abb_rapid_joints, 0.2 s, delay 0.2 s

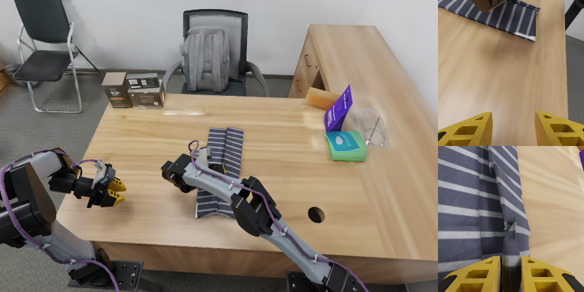R joints 59 155 138 -88 55 60, 358 -1 61, 63 -55 -55, -13 -77 62, 11. L joints 30 98 56 -83 51 115, 220 309 120, 8 -85 -52, -94 -24 24, 29. Camera -72 -22 818, 58 3 -81, 6 -100 0
T_ROB_R: MoveAbsJ [58.7,154.6,138.0,-88.4,55.1,59.9], vmax, fine, tool0;
T_ROB_R: g_MoveTo 11.3;
T_ROB_L: MoveAbsJ [29.9,98.3,56.5,-82.7,51.0,115.2], vmax, fine, tool0;
T_ROB_L: g_MoveTo 29.5;

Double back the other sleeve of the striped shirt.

T_ROB_R: MoveAbsJ [58.5,154.6,137.5,-88.3,54.8,59.7], vmax, fine, tool0;
T_ROB_R: g_MoveTo 0.0;
T_ROB_L: g_MoveTo 29.9;
